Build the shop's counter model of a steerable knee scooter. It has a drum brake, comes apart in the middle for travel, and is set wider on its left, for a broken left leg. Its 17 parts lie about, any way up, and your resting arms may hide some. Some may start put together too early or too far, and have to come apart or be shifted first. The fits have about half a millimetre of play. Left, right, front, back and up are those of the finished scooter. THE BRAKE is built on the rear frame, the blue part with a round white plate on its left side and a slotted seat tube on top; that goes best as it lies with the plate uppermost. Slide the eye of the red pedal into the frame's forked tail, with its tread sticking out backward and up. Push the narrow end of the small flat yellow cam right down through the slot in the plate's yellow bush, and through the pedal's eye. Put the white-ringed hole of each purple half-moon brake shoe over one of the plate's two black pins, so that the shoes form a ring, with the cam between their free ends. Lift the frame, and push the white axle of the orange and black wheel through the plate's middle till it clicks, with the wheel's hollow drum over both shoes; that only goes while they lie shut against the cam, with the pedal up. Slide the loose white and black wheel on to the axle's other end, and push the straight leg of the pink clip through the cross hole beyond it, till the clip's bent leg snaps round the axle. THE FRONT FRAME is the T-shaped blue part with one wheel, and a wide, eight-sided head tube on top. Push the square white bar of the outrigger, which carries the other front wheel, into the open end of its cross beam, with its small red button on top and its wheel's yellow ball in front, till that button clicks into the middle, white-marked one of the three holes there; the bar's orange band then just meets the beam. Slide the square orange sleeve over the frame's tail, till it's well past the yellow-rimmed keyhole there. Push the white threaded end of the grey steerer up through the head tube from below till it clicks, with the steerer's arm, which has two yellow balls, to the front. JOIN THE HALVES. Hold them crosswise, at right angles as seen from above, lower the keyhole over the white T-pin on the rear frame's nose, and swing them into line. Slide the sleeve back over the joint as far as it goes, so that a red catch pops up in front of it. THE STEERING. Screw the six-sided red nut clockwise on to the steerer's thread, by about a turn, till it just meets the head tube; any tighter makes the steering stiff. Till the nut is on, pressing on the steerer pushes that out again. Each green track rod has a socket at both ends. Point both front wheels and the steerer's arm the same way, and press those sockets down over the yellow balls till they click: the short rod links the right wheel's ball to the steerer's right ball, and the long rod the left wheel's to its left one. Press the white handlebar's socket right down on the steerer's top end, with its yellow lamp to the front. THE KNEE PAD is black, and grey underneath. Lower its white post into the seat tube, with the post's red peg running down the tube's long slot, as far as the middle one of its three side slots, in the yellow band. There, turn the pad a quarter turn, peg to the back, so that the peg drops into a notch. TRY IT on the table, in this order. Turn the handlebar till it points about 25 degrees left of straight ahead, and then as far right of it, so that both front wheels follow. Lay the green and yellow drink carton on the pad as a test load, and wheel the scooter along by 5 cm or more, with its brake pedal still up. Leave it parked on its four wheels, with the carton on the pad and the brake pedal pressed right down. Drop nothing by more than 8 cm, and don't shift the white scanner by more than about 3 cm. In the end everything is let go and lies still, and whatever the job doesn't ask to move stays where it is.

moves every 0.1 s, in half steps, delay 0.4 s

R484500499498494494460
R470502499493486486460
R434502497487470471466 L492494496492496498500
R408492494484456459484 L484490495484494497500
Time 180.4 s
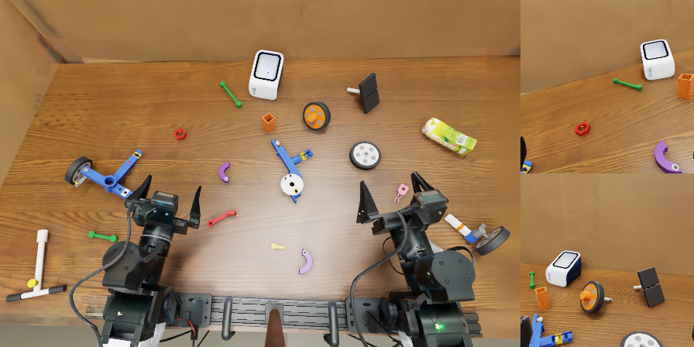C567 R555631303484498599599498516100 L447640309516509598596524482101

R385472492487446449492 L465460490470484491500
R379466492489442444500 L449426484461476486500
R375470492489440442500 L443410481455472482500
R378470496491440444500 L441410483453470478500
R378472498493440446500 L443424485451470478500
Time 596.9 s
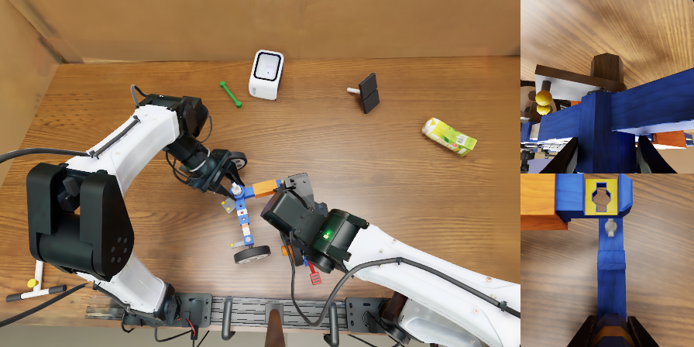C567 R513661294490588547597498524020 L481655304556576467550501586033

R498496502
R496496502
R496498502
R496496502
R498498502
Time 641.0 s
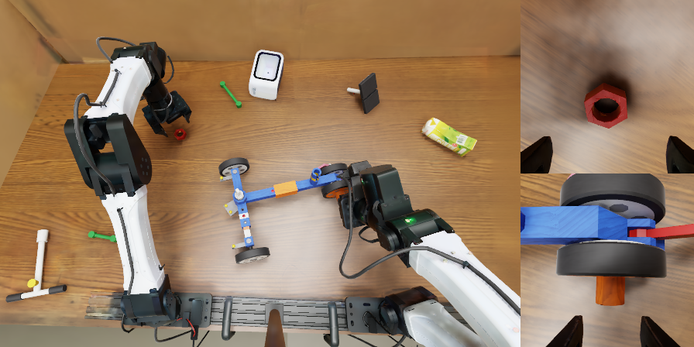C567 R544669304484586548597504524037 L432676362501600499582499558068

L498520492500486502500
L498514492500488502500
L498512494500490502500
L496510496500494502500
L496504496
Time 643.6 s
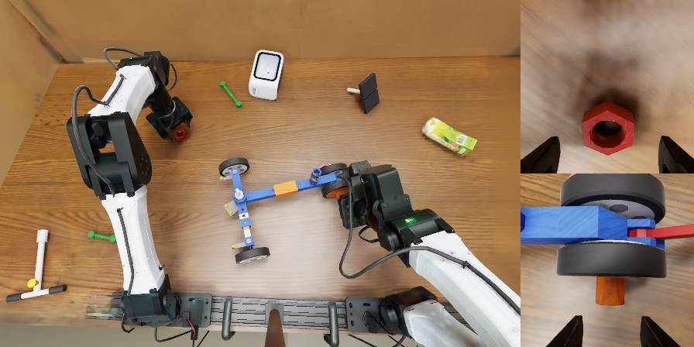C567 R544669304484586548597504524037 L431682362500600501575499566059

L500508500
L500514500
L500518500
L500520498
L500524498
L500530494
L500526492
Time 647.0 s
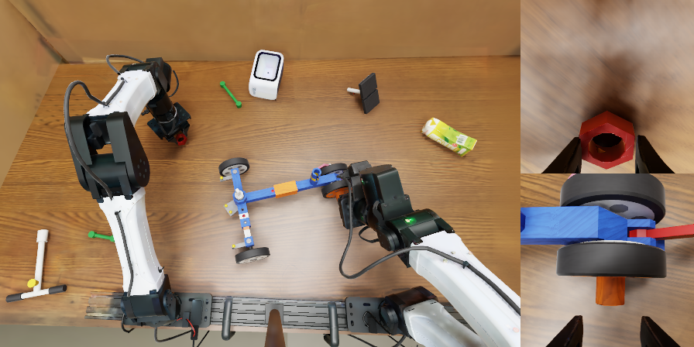C567 R544669304484586548597504524037 L434683354500600495574503567031

L554414463514492495490
L562412455514492495490
L554416467514494495490
L552416465514492493490
L554418457512492493490
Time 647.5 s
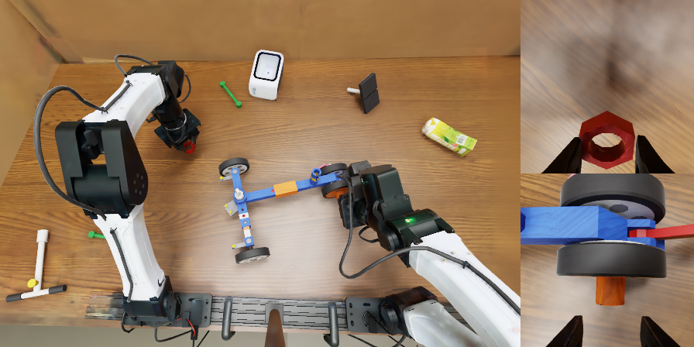C567 R544669304484586548597504524037 L443675344500600495572504569031

L561416445512492493490
L552422461514494493490
L552422459514492493490
L552424451510490494490
L559420441510490494490
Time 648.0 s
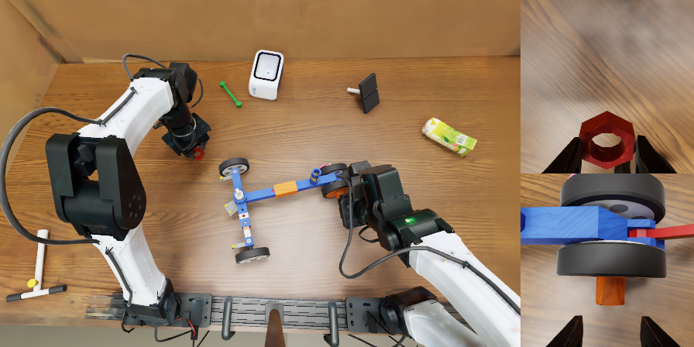C567 R544669304484586548597504524037 L453666335501600496570502571031

L550428458512492493490
L548428456512492493490
L552430447510492494490
L559424437510492494490
L548430452512492493490
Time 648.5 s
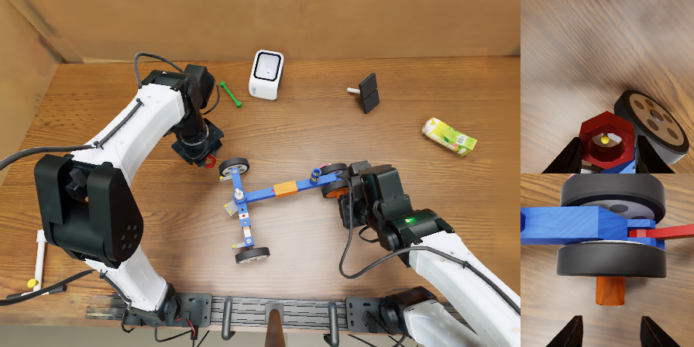C567 R544669304484586548597504524037 L462658326502600498568500573031

L546432452510490492490
L546436448508488492490
L549434444510490492490
L546432450512490491490
L528444467510492492490
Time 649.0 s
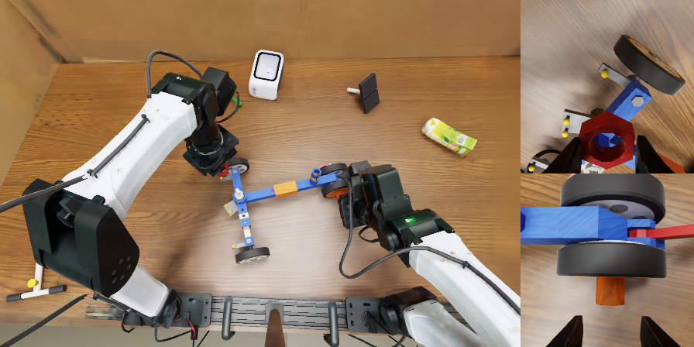C567 R544669304484586548597504524037 L471651317502600498566500575031

L525452471510492492490
L525456473510492494490
L527456469510492494490
L523456473510492494490
L517458477510492494490
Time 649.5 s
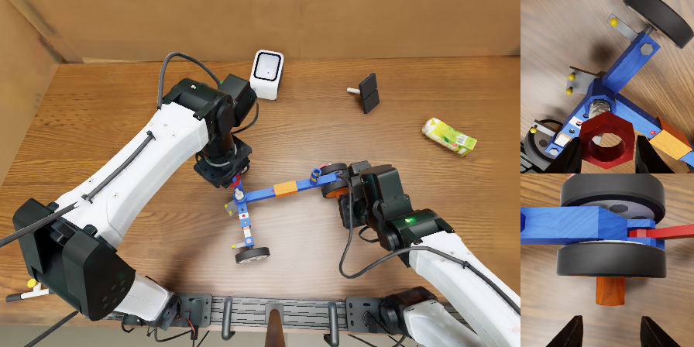C567 R544669304484586548597504524037 L478646310503600498564500577031

L513458479510494494490
L509464484510494494490
L505472488510496494490
L504478490510496496490
L503478488510496496490
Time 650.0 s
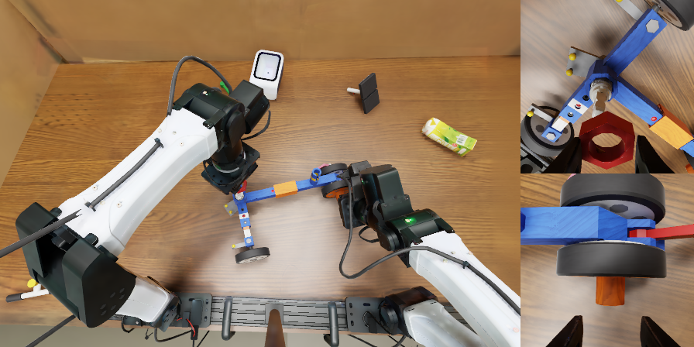C567 R544669304484586548597504524037 L482645306502600497561501579031

L504474492510498496490
L504470494512498495490
L502468494512500495490
L502468494512500495490
L502468494512500495490
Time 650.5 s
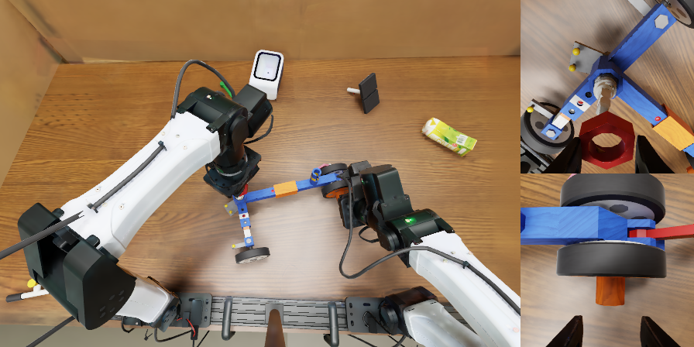C567 R544669304484586548597504524037 L483647305501600496559502581031

L502472496510500496490
L500484498506500498490
L500494500
hold
hold
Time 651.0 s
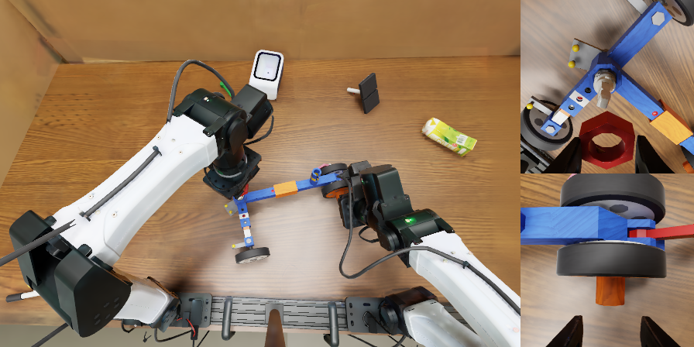C567 R544669304484586548597504524037 L483643304503600501559498581031

L498502500
L498506502
L494514502498496500490
L492520504
L492518504498496502490
L492516504498494502490
L490516508498494504490
L490516506498494504490
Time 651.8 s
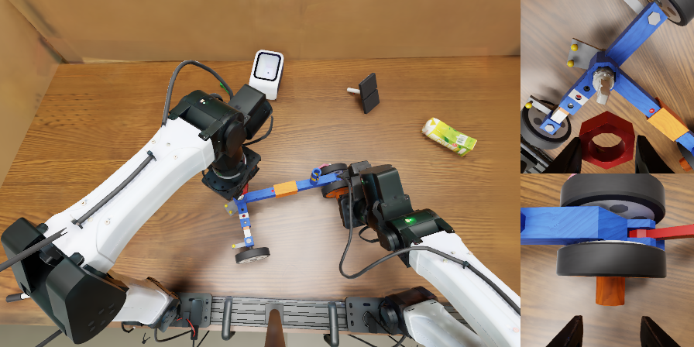C567 R544669304484586548597504524037 L483644304503600501558497581031

L488518509498494504490
L486520509496494504490
L488520509496494504490
L488520509496494504490
L490518508496494504490
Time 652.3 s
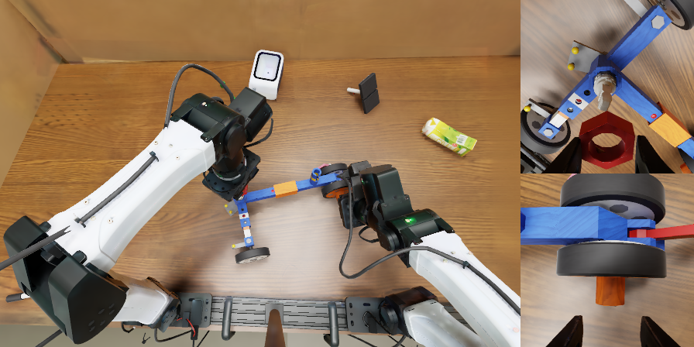C567 R544669304484586548597504524037 L482645304502600502557497582031

L490518506496496504490
L492516506496496502490
L492516506496496502490
L492516506496496502490
L496516504
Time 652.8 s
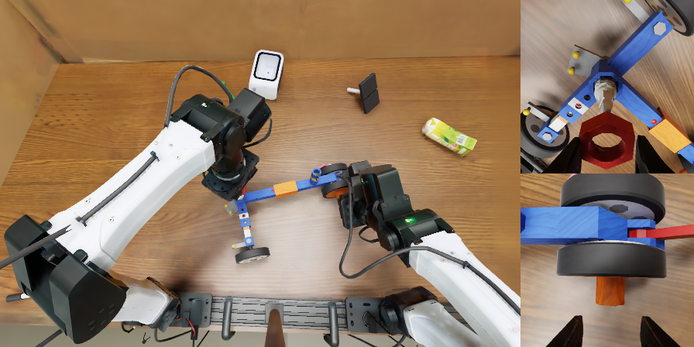C567 R544668304484586548597504524037 L482646305501600502556498583031

L498512502
L500506500
hold
hold
hold
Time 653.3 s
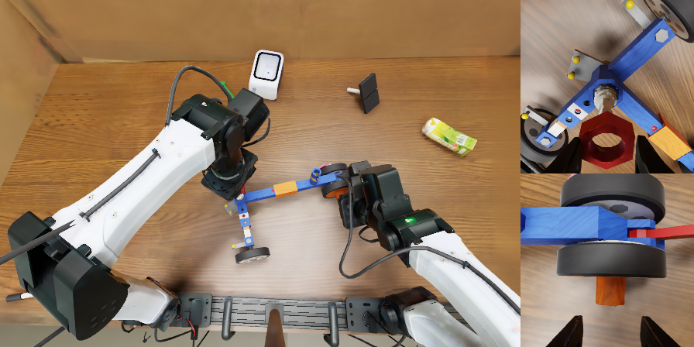C567 R544668304484586548597504524037 L481648305500600501555499584031

L502498500
L504494498500502498490
L508486494500506496490
L514478491500508494490
L516476491500510494490
L518472493502510492490
L514480501504506492490
L510486504504504494490
L508486502504504496490
L506492504502502498490
L504496506502500498490
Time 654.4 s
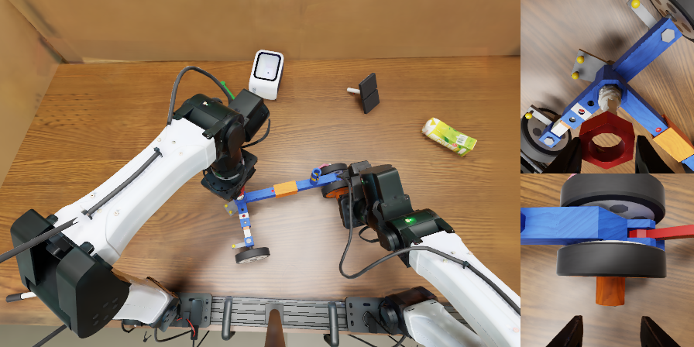C567 R544668304484586548597504524037 L481648305500600500555500583031

L504496504
L502500506502500500490
L498504506
L498504506502498502490
L496504504
L496502502
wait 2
